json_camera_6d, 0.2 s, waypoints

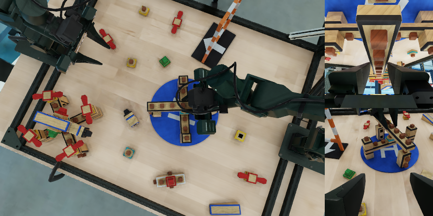R -170 -152 598, 82 41 41, -38 91 -14, 48. L 72 -9 655, -69 13 71, 2 99 -15, 31. Camera 766, -1 -15 -99
{"right": {"position": [-0.170, -0.152, 0.598], "rotation": [0.426, 0.043, -0.904, -0.384, 0.913, -0.137], "gripper": 0.048}, "left": {"position": [0.072, -0.009, 0.655], "rotation": [0.719, 0.090, 0.689, 0.025, 0.988, -0.155], "gripper": 0.031}}

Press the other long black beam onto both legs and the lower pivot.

{"right": {"position": [-0.170, -0.152, 0.598], "rotation": [0.427, 0.043, -0.903, -0.383, 0.913, -0.137], "gripper": 0.049}, "left": {"position": [0.082, -0.001, 0.668], "rotation": [0.715, 0.080, 0.694, 0.035, 0.988, -0.150], "gripper": 0.021}}
